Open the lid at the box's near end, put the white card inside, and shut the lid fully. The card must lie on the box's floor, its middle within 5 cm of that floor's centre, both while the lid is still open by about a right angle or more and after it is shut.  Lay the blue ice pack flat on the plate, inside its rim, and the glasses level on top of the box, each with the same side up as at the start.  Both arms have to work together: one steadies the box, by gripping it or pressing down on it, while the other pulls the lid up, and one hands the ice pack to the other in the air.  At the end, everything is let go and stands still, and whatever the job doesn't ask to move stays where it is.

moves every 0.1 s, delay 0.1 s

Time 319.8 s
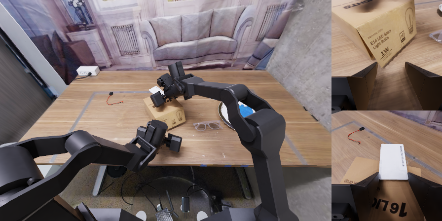C546 R494615384450567555574500567051 L499632337525559577595501469052

R501515496497500498500 L496500499
R502515496496500498500 L491503498
R501514496497500498500 L495507503
R501514497497500498500 L498510508
R501515496496500498500 L501507507
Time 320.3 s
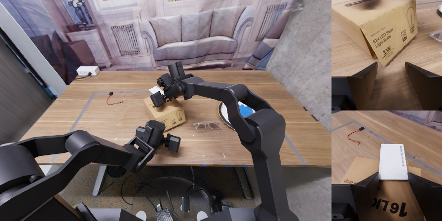C546 R494615384450567555574500567051 L498633338526558577595499468052

R501514496497499498500 L501503509
R501514497497500498500 L502502511
R502515496497500498500 L501502509
R501513496497500498500 L504500499500500500510
R501514496497500498500 L505498491499500500510
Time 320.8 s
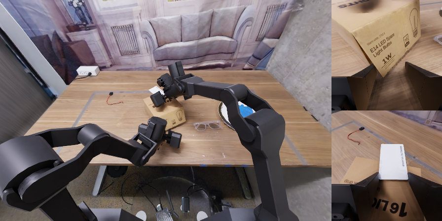C546 R494615384450567555574500567051 L500634342526558577595499468054

R501514496497500498500 L506498487
R502515496497500498500 L507497488
R502514496497499498500 L503500492
R501515496497499498500 L503491491
R501514497497500498500 L506483486
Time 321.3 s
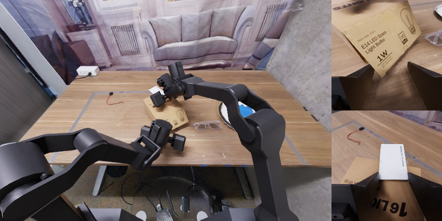C546 R494615384451567555574499567051 L503632338527558577595499468061

R501515496496500498500 L506476486
R501515496497500498500 L503473491
R501515496497500498500 L499472497
R501516495496500498500 L496472502
R501514496497500498500 L495471504
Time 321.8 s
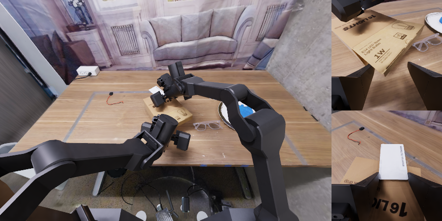C546 R494615384450567555574499567051 L505619334526558577595499468061

R501514496497500498500 L495472503
R501514496497500498500 L493475509
R501514497497499498500 L490479514
R502514497497500498500 L492489510
R502515496497500498500 L496497503
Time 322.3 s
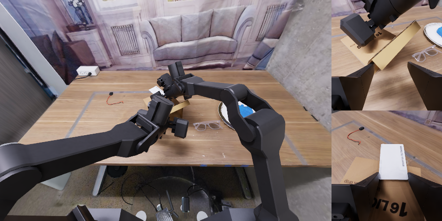C546 R494615384451567555574499567051 L503607338527558577595499468061

R501515496497500498500 L498503500
R500515496497500498500 L498502500
R501515496497500498500 L497503500
R501515496497500498500 L498502500
R501514496497500498500 L498503499
R502515496496500498500
